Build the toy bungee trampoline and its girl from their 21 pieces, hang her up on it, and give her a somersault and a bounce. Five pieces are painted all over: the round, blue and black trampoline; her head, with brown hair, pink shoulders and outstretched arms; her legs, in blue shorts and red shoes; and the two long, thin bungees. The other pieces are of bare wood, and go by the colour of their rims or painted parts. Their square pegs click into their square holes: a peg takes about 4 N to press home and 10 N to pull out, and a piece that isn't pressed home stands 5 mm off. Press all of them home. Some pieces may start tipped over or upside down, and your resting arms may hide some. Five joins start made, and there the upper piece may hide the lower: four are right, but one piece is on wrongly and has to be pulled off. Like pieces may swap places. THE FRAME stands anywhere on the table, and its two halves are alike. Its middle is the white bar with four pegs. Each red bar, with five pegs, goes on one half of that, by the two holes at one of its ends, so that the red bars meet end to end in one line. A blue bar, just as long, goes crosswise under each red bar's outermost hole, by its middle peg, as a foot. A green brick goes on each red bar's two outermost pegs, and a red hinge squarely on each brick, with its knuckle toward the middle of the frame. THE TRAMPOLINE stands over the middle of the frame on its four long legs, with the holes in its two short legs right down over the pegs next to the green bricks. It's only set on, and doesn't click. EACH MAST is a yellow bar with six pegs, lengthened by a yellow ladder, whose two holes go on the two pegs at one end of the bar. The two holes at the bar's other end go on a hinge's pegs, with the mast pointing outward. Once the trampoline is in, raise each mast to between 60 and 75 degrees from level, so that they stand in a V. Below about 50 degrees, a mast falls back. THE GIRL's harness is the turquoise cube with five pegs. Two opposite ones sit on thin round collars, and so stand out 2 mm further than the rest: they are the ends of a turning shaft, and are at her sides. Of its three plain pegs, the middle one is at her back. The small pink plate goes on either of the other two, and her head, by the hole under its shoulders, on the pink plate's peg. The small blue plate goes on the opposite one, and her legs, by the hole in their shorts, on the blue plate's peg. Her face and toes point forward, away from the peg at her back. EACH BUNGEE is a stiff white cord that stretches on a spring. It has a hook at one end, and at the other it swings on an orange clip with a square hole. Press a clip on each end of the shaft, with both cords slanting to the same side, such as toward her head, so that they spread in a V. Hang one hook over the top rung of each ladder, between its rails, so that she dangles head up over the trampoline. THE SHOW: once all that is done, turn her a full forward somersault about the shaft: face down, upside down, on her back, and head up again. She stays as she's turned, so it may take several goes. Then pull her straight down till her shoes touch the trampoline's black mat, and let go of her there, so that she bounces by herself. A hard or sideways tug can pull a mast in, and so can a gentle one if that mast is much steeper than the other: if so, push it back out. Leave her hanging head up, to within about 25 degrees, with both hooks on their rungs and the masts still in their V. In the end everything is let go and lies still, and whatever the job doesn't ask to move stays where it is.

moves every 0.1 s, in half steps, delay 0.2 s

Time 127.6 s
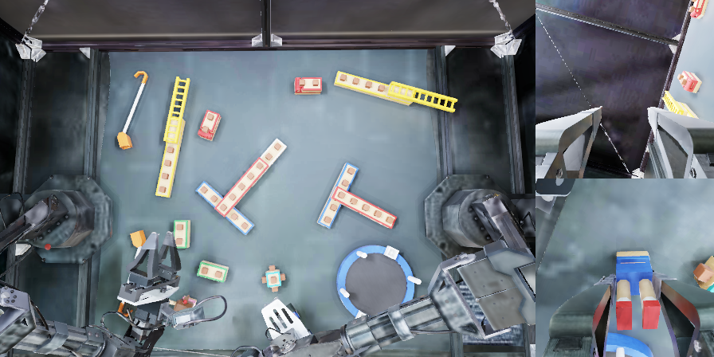C583 R508704196499600502446498584030 L448667246527491596474403498043

R509506504
R509506504
R508510506
R507510507
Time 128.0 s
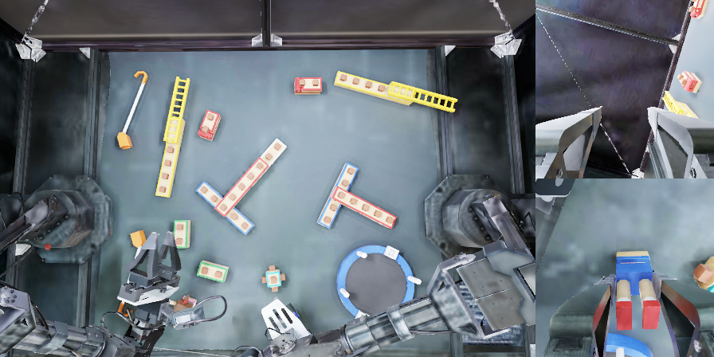C583 R508704196499600502446498584030 L448667246527491596474403498043

R510514507
R511518508501502496490
R511516508
R511518508502500494490
